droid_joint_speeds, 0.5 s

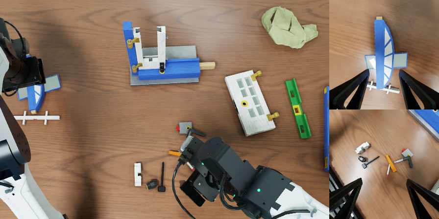R joints 49 66 32 -24 -2 -3, 180 -38 99, 33 41 -85, 78 -62 0, 91. L joints 19 123 92 -48 2 6, 423 403 58, 18 4 -98, 23 -97 0, 60. Camera 34 36 901, 34 0 -94, 0 -100 0

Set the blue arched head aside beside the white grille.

[0.00, 0.00, 0.00, 0.00, 0.00, 0.00, 0.00, 0.00, 0.00, 0.00, 0.00, 0.00, 0.00, 0.34]
